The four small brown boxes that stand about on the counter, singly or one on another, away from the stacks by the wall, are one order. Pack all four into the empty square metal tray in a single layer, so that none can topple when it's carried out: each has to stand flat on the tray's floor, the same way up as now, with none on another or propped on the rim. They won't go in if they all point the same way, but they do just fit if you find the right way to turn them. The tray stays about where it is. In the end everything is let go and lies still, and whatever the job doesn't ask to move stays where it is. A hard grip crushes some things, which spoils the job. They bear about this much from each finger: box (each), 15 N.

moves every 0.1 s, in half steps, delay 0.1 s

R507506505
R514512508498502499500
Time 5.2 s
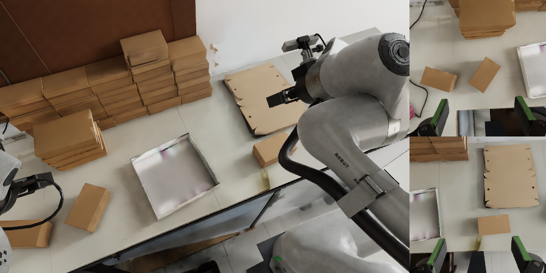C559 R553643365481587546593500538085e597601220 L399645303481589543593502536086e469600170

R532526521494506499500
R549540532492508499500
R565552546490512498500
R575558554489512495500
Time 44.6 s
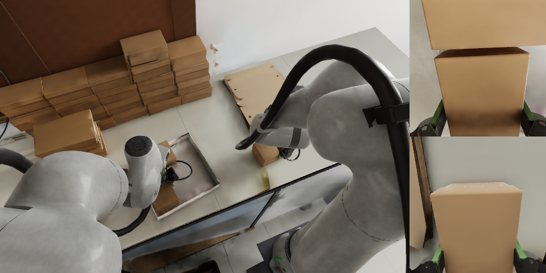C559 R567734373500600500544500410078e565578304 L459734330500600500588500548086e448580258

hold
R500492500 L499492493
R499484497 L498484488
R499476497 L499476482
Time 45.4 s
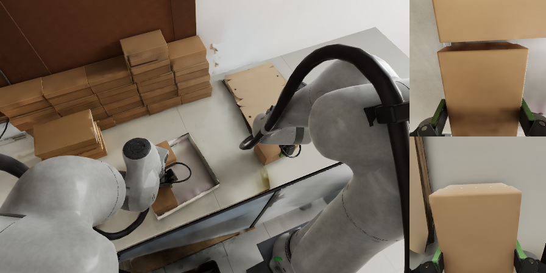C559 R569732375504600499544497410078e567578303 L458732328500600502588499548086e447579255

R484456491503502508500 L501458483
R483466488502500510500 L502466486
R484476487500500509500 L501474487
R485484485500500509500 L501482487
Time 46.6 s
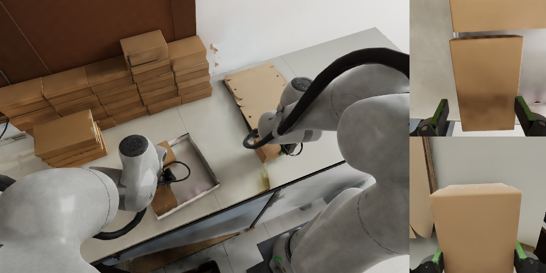C559 R567726373499600500542500409078e574576297 L457726326500600500588500548086e447576248

L504504502
R503502503 L501504503
R503502503 L499504502
R503502503 L499504502
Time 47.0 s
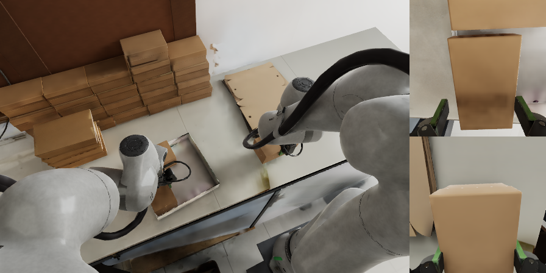C559 R566726373499600500543500410078e574575296 L458726326500600500587500549086e447576248

R503502503 L499504502
R503502503 L501504503
R503502503
R503502503
R503502503
R503502503
R503502503
R503502503
R503502503
R503502503
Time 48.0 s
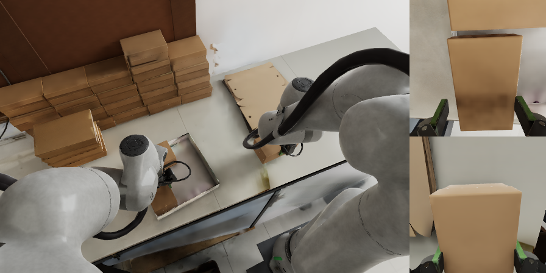C559 R567726373499600500543500410078e574575297 L458726326500600499587500549086e447577248

hold
hold
hold
hold
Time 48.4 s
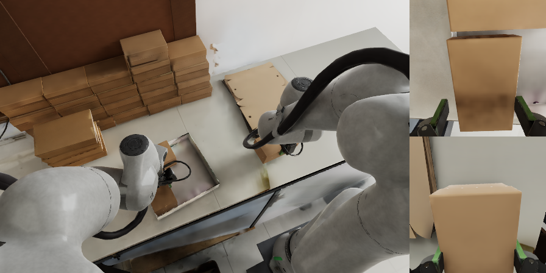C559 R567726373500600500543500410078e574575297 L458726326500600499587500549086e447577248

hold
R493488497 L496488498
R489476495 L494476498
R461470483 L478472495501508503500
R434464471502500501500 L461466490501514503500
R428466469 L458468486500514504500
R416470457 L443472480500518504500
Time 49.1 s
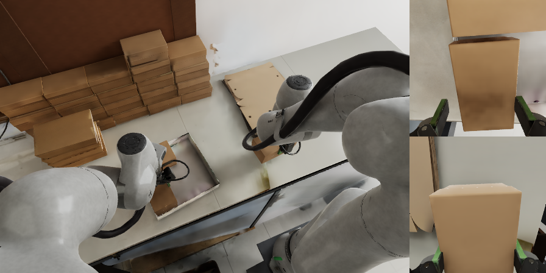C559 R562724373502600500546499411078e575575294 L455724327500600500590500545086e446576247

R413476449 L433478473501522507500
R406480444 L424484469500526509500
R423482451 L437486468500520509500
R423482451 L433486469500524509500
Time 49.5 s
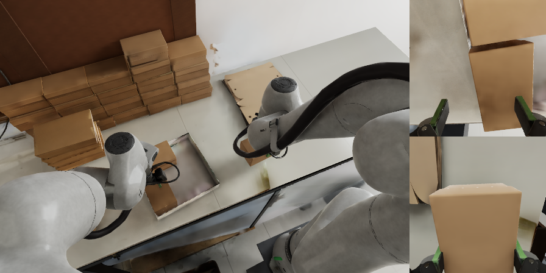C559 R550722368501600500546499411078e576574291 L447723326498600501594501535086e444575244

R423482451501502503500 L427488468500528509500
R415480446 L416488468500532509500
R429482452 L429490472501524507500
R427482451 L429490472501526507500
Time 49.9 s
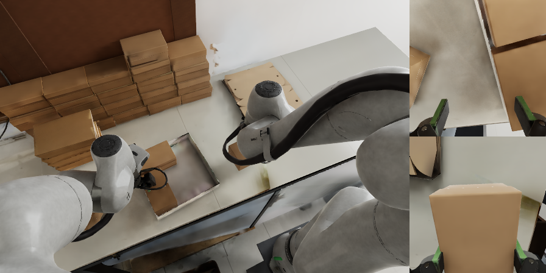C559 R539720363501600500547499412078e575574289 L437723324496600500597504523086e442575242

R426482450 L428492471503528508500
R416482446 L420492469502532510500
R429484452498504504500 L435492474503526508500
R427482451 L437494475503526508500
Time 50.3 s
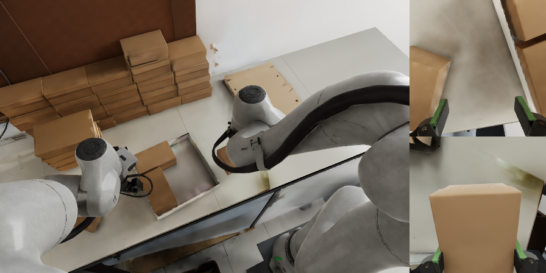C559 R528719358502600500548500412078e574574287 L426723321493600500599507510086e441575241

R424482454498504504500 L436496477503528508500
R414478452501506503500 L431498474503530508500
R428480460501506503500 L442498477504524506500
R426480459499506502500 L446500479504522506500
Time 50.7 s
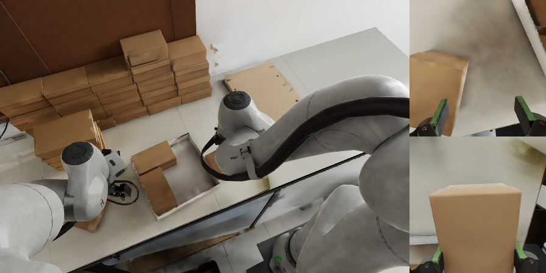C559 R517718352501600501549500413078e572574286 L417723319491600501600509498086e439575241

R423482460499506502500 L448504480503524508500
R414482456499506502500 L446506479501526507500
R430486465 L458506482502520505500
R434490467 L460510482502518505500
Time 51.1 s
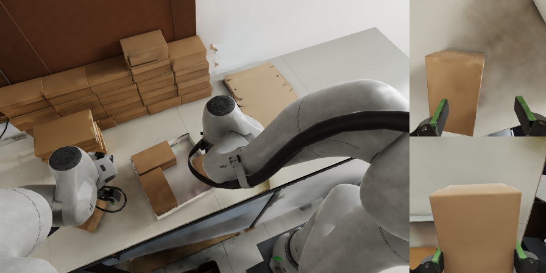C559 R506715347500600501550501413078e570574286 L409723318488599502599512488086e437575240

R441494470498506499500 L463512484502516505500
R442494473498506499500 L465514485500516504500
R448496475498506499500 L471512485500514504500
R453498477498506499500 L475512487500514504500
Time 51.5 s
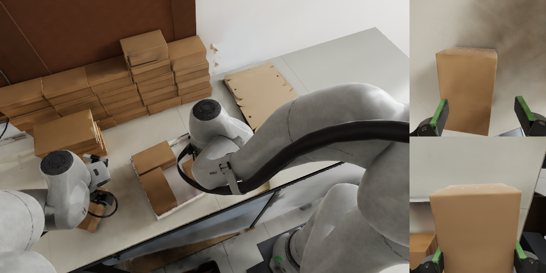C559 R498714343500600501551501414078e568574285 L404724316487599503597513482086e436575241

R460498481498506499500 L478510490500512504500
R468498484498506499500 L482508492501510503500
R471498485498508499500 L483506493503508503500
R474498484498508499500 L483506495503508503500
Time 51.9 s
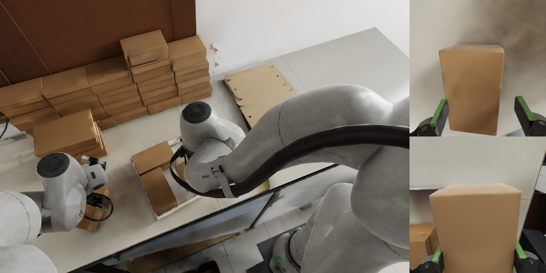C559 R494714342500600501551501414078e566574286 L402725316487599503597514478086e435575242

R478498486498508499500 L485506494501508503500
R478498486498506499500 L487506494501508503500
R476498485498506499500 L487506494501506503500
R481498488497506501500 L489504495501506503500
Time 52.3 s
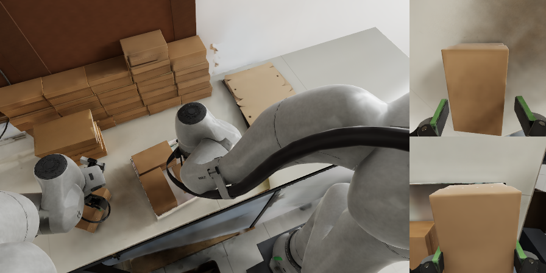C559 R492713341500600501551500414078e565574286 L400726315486599503596514476086e435576242

R485500489497508501500 L491504496
R491500490500508500500 L493504497
R492500492500506500500 L494502498
R492500492500506500500 L494502498
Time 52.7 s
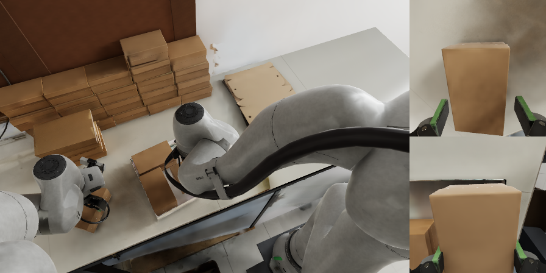C559 R491713340500600500551500414078e564574286 L400726315486599503596514475086e435576243

R492500492500506500500 L494502498
R494500493 L494502498
R497500497 L499502497
L503502497
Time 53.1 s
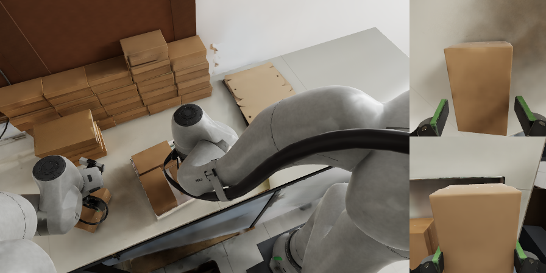C559 R490713339500600500549500413078e564574286 L398726315485599504595515473086e434576243

L505502498
L505502498
L505500498
hold
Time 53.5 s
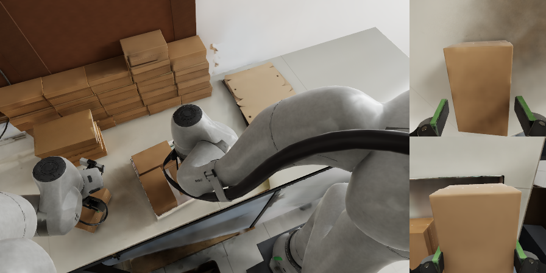C559 R490713339500600500549500413078e564574286 L399726315485599504595515473086e434576243

hold
hold
hold
hold
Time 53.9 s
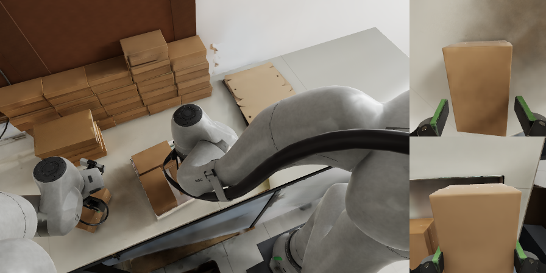C559 R490713339500600500548500412078e564574286 L399726315485599504595515473086e434576243

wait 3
R496508500 L498502499
R490518502 L498506499
R488526502 L497510501
R487532501 L497514501
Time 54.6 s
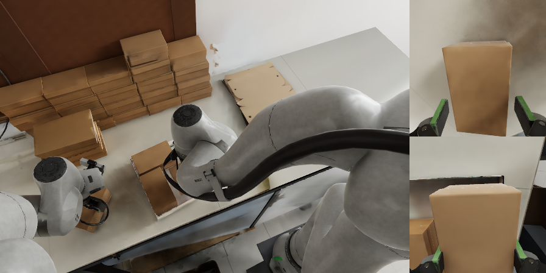C559 R490715339501600500548499412078e562575287 L399726315485599504595515474086e434576243

R483534499 L496516500
R481532498 L495518502
R477530497 L492518503
R475528498 L489516504
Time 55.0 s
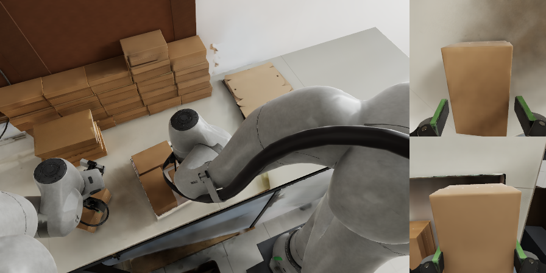C559 R488719338502600499549498413078e558575289 L399728314485599504595515474086e434576244

R477528499 L487516505
R479530498 L484514506
R486530498 L483514508
R492532499 L483516508498500499500
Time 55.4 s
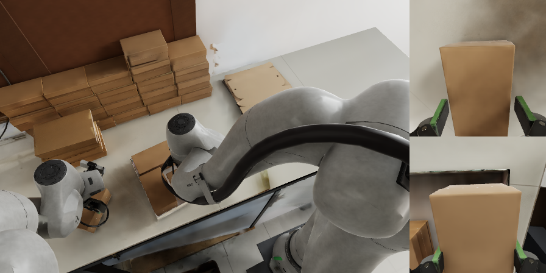C559 R487723337502600499549498413078e554577290 L398729314486599504595515474086e434576246

R499530497 L483518508497500497500
R506528496 L485518509496500494500
R509528495 L487520510498502490500
R511528494 L490520509497502488500
